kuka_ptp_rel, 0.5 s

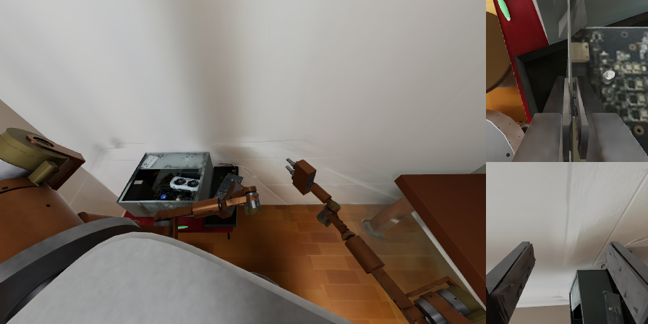R joints 135 -95 -118 -48 137 14 -29, 704 41 276, 64 76 -10, -4 -10 -99, 44. L joints 59 103 -49 -77 7 124 -143, 423 307 152, -2 58 -82, 100 3 0, 2. Base. Head 23 49. Camera 114 22 919, 60 28 -75, 38 -92 -4

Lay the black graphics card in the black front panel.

R: GRIP(44.0)
L: PTP_REL {A1 0.47, A2 1.06, A3 -2.24, A4 4.28, A5 -1.93, A6 -2.09, A7 -6.90}
L: GRIP(0.0)
